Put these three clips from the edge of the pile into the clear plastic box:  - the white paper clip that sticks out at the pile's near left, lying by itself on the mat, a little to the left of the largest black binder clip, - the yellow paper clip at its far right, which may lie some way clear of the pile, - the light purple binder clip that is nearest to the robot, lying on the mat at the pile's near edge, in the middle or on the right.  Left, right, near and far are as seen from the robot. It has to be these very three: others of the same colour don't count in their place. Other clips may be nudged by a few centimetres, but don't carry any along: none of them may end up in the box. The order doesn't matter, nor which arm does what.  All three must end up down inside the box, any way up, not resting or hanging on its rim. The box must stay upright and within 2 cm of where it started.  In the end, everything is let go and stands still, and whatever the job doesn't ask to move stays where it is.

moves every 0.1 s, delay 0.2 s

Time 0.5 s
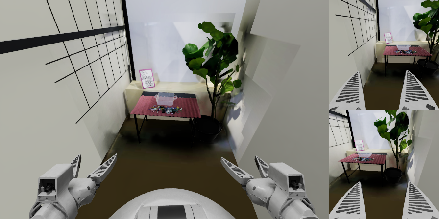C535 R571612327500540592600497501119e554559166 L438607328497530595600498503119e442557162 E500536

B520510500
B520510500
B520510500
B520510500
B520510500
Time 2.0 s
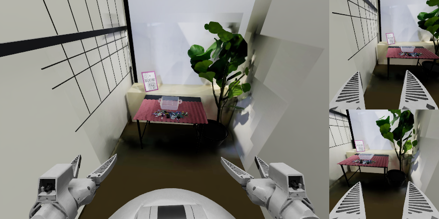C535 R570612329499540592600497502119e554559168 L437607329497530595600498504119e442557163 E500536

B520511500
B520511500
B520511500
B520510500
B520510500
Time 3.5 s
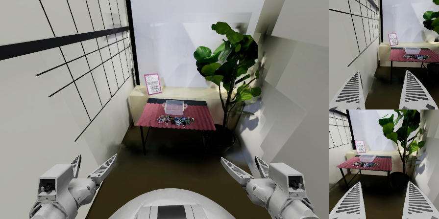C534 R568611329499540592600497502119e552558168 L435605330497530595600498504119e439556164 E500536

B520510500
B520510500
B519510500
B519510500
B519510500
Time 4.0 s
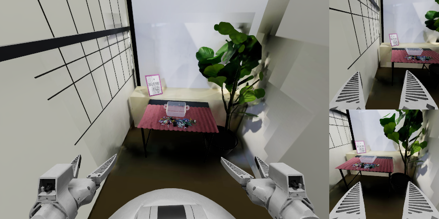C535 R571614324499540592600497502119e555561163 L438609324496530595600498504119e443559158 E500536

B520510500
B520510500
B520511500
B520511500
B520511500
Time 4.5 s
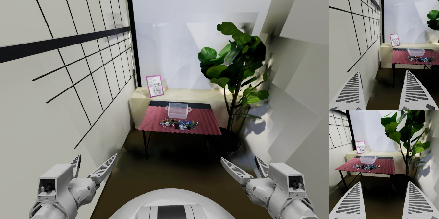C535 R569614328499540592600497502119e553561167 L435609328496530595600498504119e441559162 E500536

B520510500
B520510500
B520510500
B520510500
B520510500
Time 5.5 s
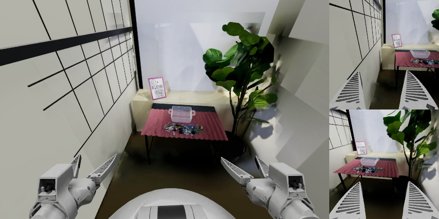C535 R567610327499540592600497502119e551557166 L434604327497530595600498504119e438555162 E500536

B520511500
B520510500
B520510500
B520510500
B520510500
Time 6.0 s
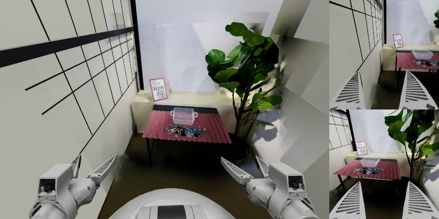C535 R569614327499540592600497502119e554561166 L436608326496530595600498504119e442559161 E500536

B520510500
B520510500
B520510500
B520510500
B519511500
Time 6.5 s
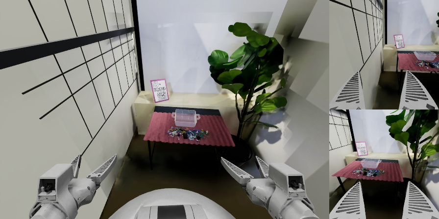C535 R569615330500540592600497501119e552562169 L436610331497530595600498503119e440560165 E500536

B519511500
B519511500
B520510500
B520510500
B520510500
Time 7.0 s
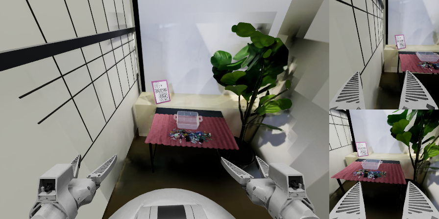C535 R567612328500540592600497501119e550559167 L434607329497530595600498503119e437557163 E500536

B520510500
B520510500
B520510500
B520510500
B515508500
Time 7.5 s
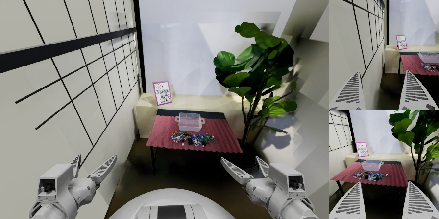C535 R572609327498540592600497503119e558556166 L439603326496530595600498505119e446554160 E500536

B511506500
B507504500
hold
hold
hold
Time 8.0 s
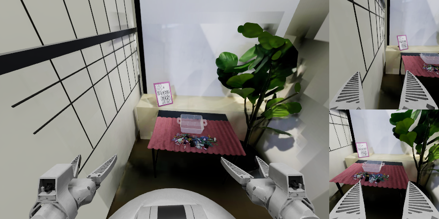C535 R570611327499540592600497502119e555558167 L437606327496530595600498504119e443556162 E500536

hold
hold
R502503508496496498460
R503506517491492496460
R501504526489489495460
R500503531489487494460
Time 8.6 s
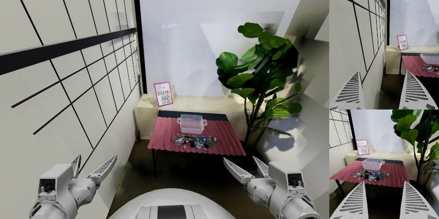C535 R572613328497545589600495506088e559564171 L437606327496530595600498504119e443556162 E500536

R499502533489486493460
R499500534489486493471
R499500535489487493488
R501501535488487493495
R504505533486487491500e623441591
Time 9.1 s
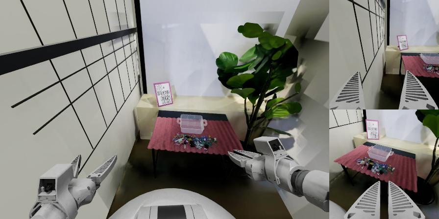C535 R571619340484564575595490529016e585594205 L437606327496530595600498504119e443556162 E500536

R505507535482485489500e613427603
R507505540480484487500e602412614
R509503543480484485500e586394616
R517500546482485484500e561391610
R521499547484487484500e525425605
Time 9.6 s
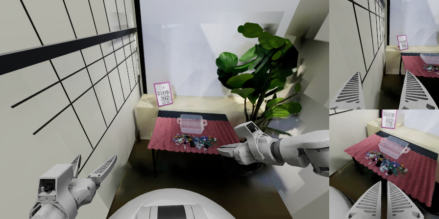C535 R562625348473578556585492552013e617583237 L437606327496530595600498504119e443556162 E500536

R519497546486488486500e503443597
R510499544485487487500e491447596
R506502542485486487500e486443592
R505502539485485487500e480446587
R508497535488488488500e482450571
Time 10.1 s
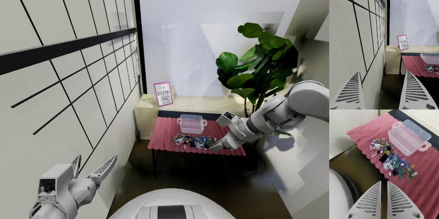C535 R559633356476591532572495570013e626562271 L437606327497530595600498504119e443556162 E500536

R510496530490488489500e481454561
R510494527492490490500e482460548
R504490524496493494500e486470534
R497488522502497498500
R497498511
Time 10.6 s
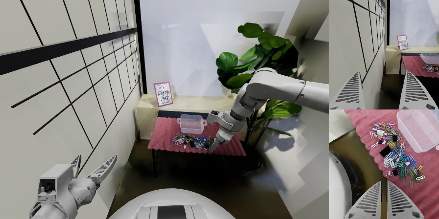C535 R561640362485598510559501581013e619550292 L437606327496530595600498504119e443556161 E500536

R500504502
R500506500e502493500
R500508499e503491500
R500499506
R500499505
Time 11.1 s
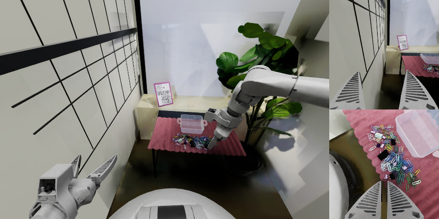C535 R560640364486598511557499582013e617546296 L437606327497530595600498504119e443556161 E500536

R500503501
R500504500
R500505500e502492500
R500504499e502492500
R498495506
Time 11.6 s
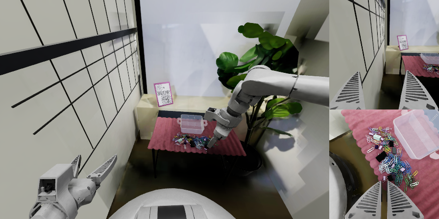C535 R560641365486598512557499582013e617545296 L437606327497530595600498504119e443556161 E500536

R498496504
R498498502
R498498502
R498499502
R498499501
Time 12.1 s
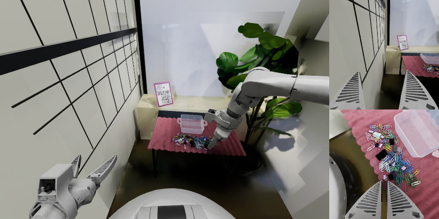C535 R561642365486598512558498582013e618543296 L437606327497530595600498504119e443556162 E500536

hold
hold
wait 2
R499503502
R497506504500501500500
R497508504
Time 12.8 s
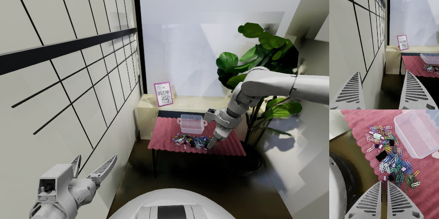C535 R560641366486598512558498582013e618543296 L437606327497530595600498504119e443556162 E500536

R496509500499501500500
R497509500e498496503
R497509500499501500500e499494503
R499504505
R499503504
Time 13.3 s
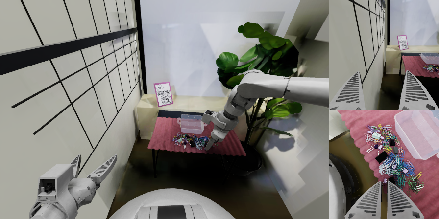C535 R558645367486598511559499581013e616544298 L437606327497530595600498504119e443556162 E500536

R501506499
R502507498
R502507497e502495499
R502508497e502494499
R501502502
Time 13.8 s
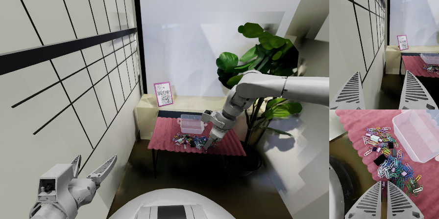C535 R558646368486598512559499581013e615543299 L437606327497530595600498504119e443556162 E500536

R501504501
R501505498
R502506498
R502507497
R502508496e501496499
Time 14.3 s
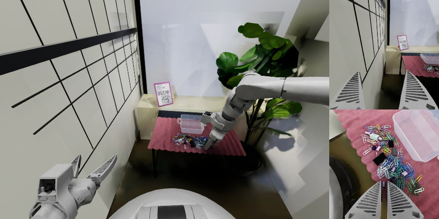C535 R557647369486598513559498581013e615541299 L437606327497530595600498504119e443556162 E500536

R502508496e501495500
hold
hold
R501502499
R501502498
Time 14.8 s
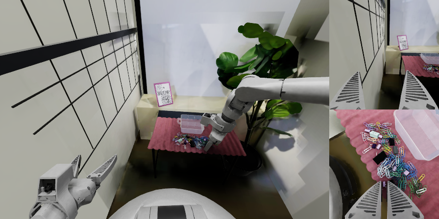C535 R558649368486598512559499581013e615541299 L437606327497530595600498504119e443556162 E500536

hold
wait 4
R500500500500500500493
R500500500500500500493
hold
hold
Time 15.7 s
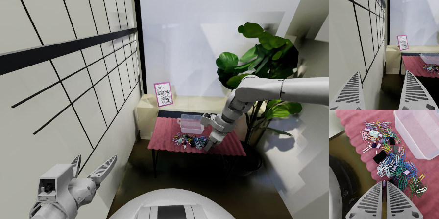C535 R558650368486598512559499581007e615541299 L437606327497530595600498504119e443556162 E500536

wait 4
R500496500
R500492500
R501482499
R502475499
R501481501
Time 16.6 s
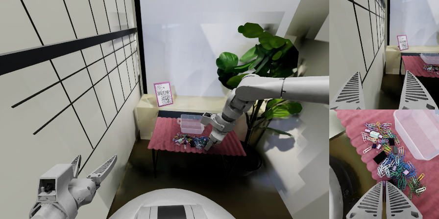C535 R558648367486598512559499581006e615540299 L437606327497530595600498504119e443556162 E500536

R500491502
R499497500
R499498500
R499498501
R499498501
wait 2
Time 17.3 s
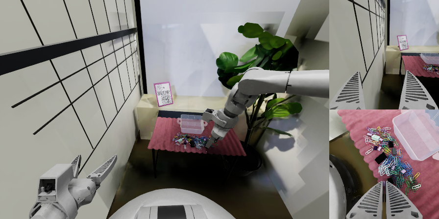C535 R558643367486598512559499581006e616537299 L437606327497530595600498504119e443556162 E500536

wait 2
R500489501501504501500
R499479503502507501500
R499470512503511501500
R497466519504513502500
R496472528504513501500
R494480532503512501500e488486515
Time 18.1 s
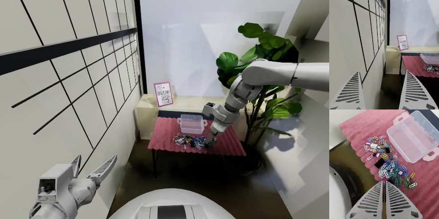C535 R556633370485598516568499573006e616535299 L437606327497530595600498504119e443556162 E500536

R494487526502508500500e490486512
R493489532504509500500
R491494535504511501500
R494499527503509501500
R492505526502508501500
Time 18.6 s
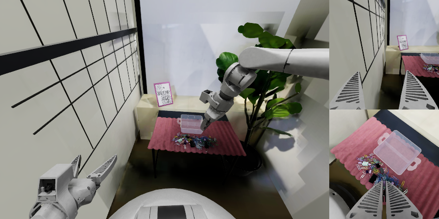C535 R552625383486596523581497559006e611531305 L437606327497530595600498504119e443556162 E500536

R490509531502510502500
R491509526502509501500
R492513524502509501500
R491518527502511501500e481510511
R492517521502509501500
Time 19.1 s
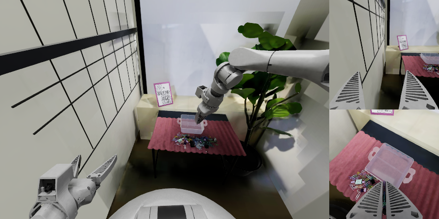C535 R547626397488595529589497545006e603533310 L437606327497530595600498504119e443556162 E500536

R495522514502508501500
R498528511501508501500
R500523506500506500500
R500521502
R501522501
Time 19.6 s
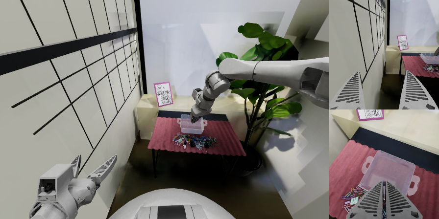C535 R543634407490593534595499531006e597538313 L437606327497530595600498504119e443556162 E500536

R502522500
R503519500
R504514500
R504512500
R504511500
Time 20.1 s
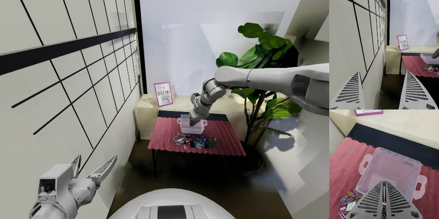C535 R542641408490593534595499530006e595542314 L437606327497530595600498504119e443556162 E500536

R504511500
R504511500
R504511500e499509498
R504511500e500509498
R503510498
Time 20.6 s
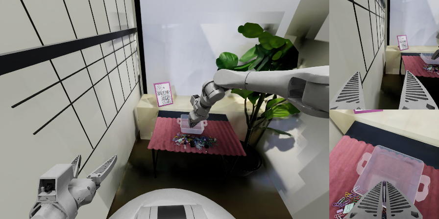C535 R542644408490593534595499530006e594543314 L437606327497530595600498504119e443556162 E500536

R503507498500500499509
R503504499500500499509
R503504500500500499507
R504503500
R504503500
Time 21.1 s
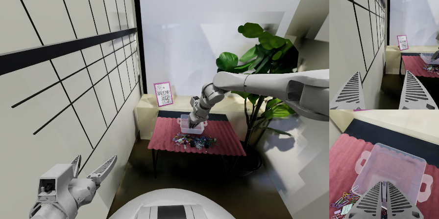C535 R542646408490594534595499530012e593545313 L437606327497530595600498504119e443556162 E500536

R503503500
R502502500
hold
hold
hold
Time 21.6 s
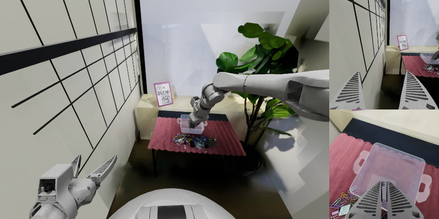C535 R543646408491594534595498530013e593545313 L437606327497530595600498504119e443556162 E500536

R500493498
R501485498
R500473497
R499464499
R496459494501503501500
R494459488501505501500
R490467480501506501500
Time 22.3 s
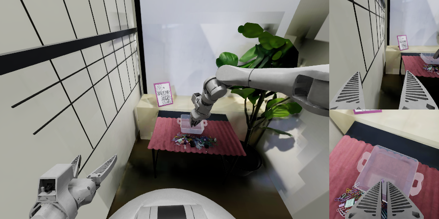C535 R544638405492594533596498529013e596542313 L437606327497530595600498504119e443556162 E500536

R487474475502506501500e518496489
R487480477501505501500
R487489473500505501500
R485495469500505501500
R484497470500505501500e511490493
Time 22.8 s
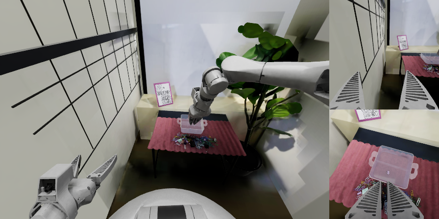C535 R540626394495594535598498520013e604538309 L437606327497530595600498504119e443556162 E500536

R485503471500505501500e508486496
R485502474502506500500
R485502476501505501500
R486507481501505501500
R490512486501505500500e496490504
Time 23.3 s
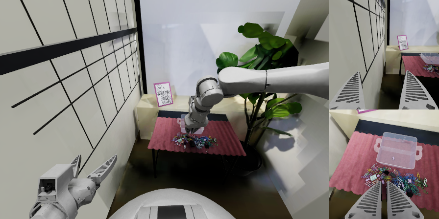C535 R534629379498594535599498511013e608535307 L437606327497530595600498504119e443556161 E500536

R491512487500504500500
R490507491
R495505493
R498508495500501500500e496487504
R499509497500502500500e494484505
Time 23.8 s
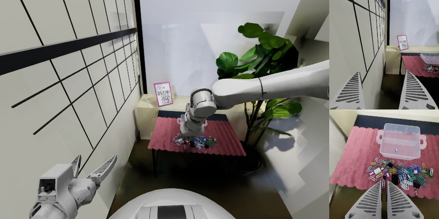C535 R530635373500593536600498505013e607532308 L437606327497530595600498504119e443556161 E500536

R495501502
R496501502501501501500
R499504499e495487504
R499505498500502500500e493483506
R496498503
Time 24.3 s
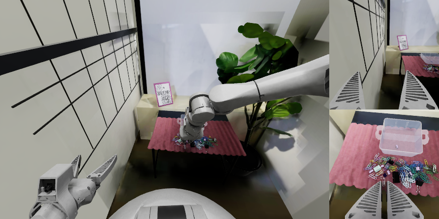C535 R530640371501593535600498503013e605529309 L437606327497530595600498504119e443556161 E500536

R496500502
R499502499e493486504
Re494486504
R498494505
R498495503
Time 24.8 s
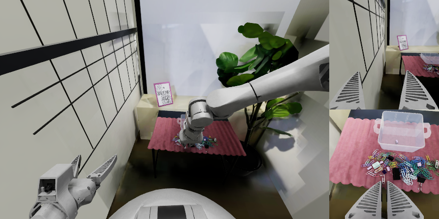C535 R529643370501594535600498502013e602525311 L437606327497530595600498504119e443556161 E500536

R499497502
R500498501
hold
hold
hold
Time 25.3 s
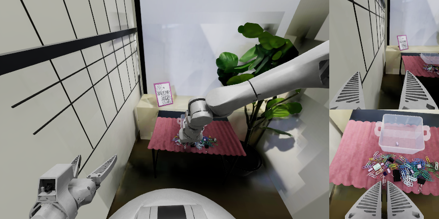C535 R529642371501593536600498502013e601523312 L437606327497530595600498504119e443556161 E500536

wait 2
R500503502
R500506505
R501508505
R501509502e491491505
R500509501e490488505
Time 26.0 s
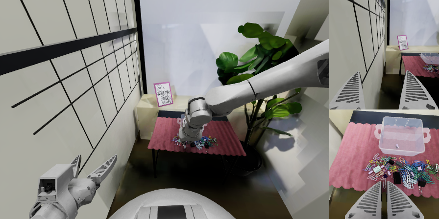C535 R529642373501593537600499501013e601523312 L437606327497530595600498504119e443556161 E500536

R499503507
R500504505
R501506502
R501507500
R501508498e495497502
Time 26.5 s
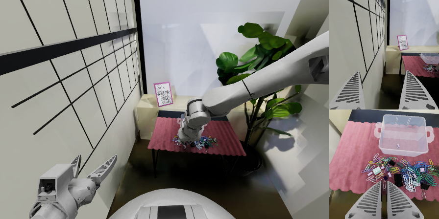C535 R529644375501593536600499501013e597520314 L437606327497530595600498504119e443556161 E500536

R501508497e495496502
R500504500
R501502501
R502503500
R501505499
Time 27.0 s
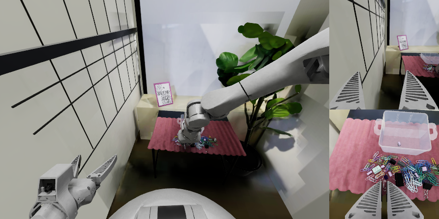C535 R528647374501593536600498502013e596520314 L437606327497530595600498504119e443556161 E500536

R501507499
R501507498
R502506498
R501506499
R501507499
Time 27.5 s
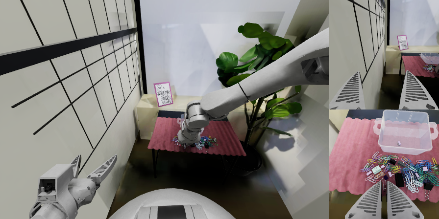C535 R528648374501593536600499501013e595521315 L437606327497530595600498504119e443556161 E500536

R501506499
R501505499e498498501
R502504499e498497501
R501502499
R501501499
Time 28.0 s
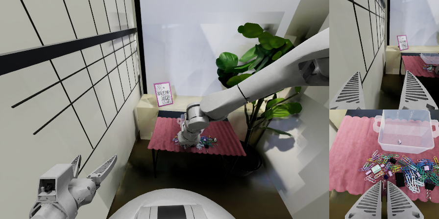C535 R528650374501593536600498501013e595521315 L437606327497530595600498504119e443556162 E500536

R501501499
R502502499
R501502499
R501502499
R501501499
R501501499
R501502499
R501502499
R501501499
R501501499499500500493
R501502499499500500493
R501502499
hold
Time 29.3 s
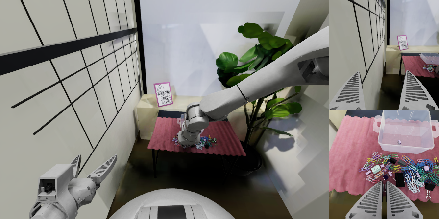C535 R529650375501593536600499501006e595520315 L437606327497530595600498504119e443556162 E500536

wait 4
R500496499
R500492499
R500482495
R499473493
R498479497
R497489502
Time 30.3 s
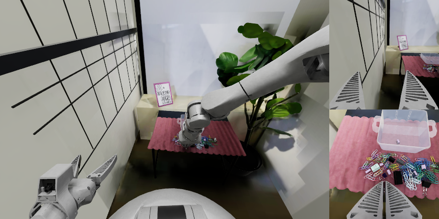C535 R529647372501594535600498501003e596519315 L437606327497530595600498504119e443556162 E500536

R498496501
R498496501
R498496502
R498497502
hold
